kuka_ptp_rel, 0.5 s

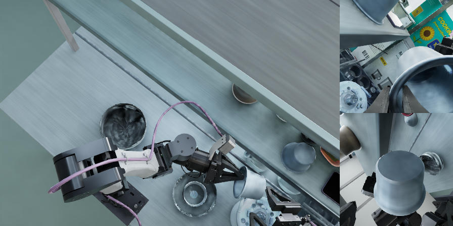R joints -25 58 56 -75 -54 42, 207 -144 497, 45 69 -57, -66 -17 -73, 89. L joints -30 81 17 58 40 -48, 244 -63 436, 35 -93 -8, -55 -27 79, 12. Camera 44 13 1305, 24 20 -95, 64 -77 0

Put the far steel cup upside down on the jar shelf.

R: PTP_REL {A1 8.63, A2 -3.06, A3 -7.34, A4 16.34, A5 4.11, A6 14.60}
R: GRIP(89.1)
L: PTP_REL {A1 0.00, A2 -0.12, A3 0.02, A4 -0.16, A5 0.00, A6 -0.01}
L: GRIP(0.0)
